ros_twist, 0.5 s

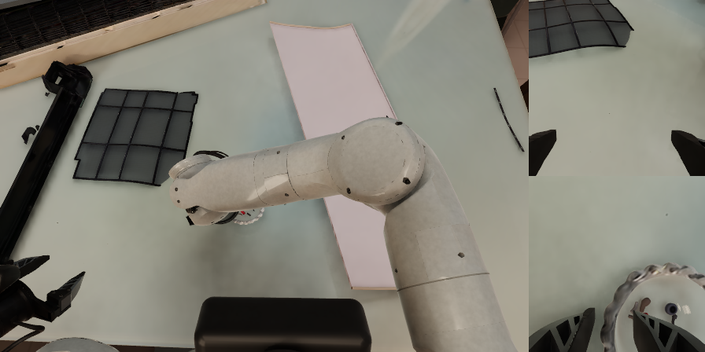R 414 101 33, 33 -8 -94, 44 -87 22, 26. L 246 401 104, 75 -33 -57, -38 -93 3, 80. Camera 0 13 852, 53 1 -85, 3 -100 1

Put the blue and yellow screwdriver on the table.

right_twist: {linear: {x: -0.025, y: -0.009, z: 0.138}, angular: {x: 0.00, y: 0.00, z: -0.01}}
right_gripper: {position: 0.026}
left_twist: {linear: {x: 0.000, y: 0.000, z: 0.000}, angular: {x: 0.00, y: 0.00, z: 0.00}}
left_gripper: {position: 0.080}
